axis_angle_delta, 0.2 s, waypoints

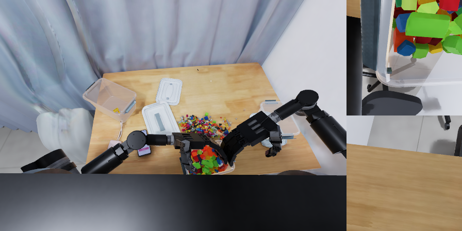R 321 -399 197, -95 6 -30, 29 49 -82, 115, tips -36 84 168, 61 207 224, 58 235 200, 57 252 166. L 257 -113 187, -77 -60 20, -24 57 78, 118, tips -32 -92 164, 56 -218 211, 50 -244 186, 48 -261 153. Base. Camera 114 1 904, 50 1 -86, 1 -100 0

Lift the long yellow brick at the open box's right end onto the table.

right position: 0.0 0.0 -0.2; rotation: -0.43 -0.85 -0.29 0.1; gripper: 11.5; thumb: 0.0 0.0 0.0; index: 0.0 0.0 0.0; middle: 0.0 0.0 0.0; ring: 0.0 0.0 0.0
left position: 0.0 0.0 0.0; gripper: 11.7; index: 0.1 0.0 0.0; middle: 0.0 0.0 0.0; ring: 0.0 0.0 0.0
base: 0.0 0.0 0.0
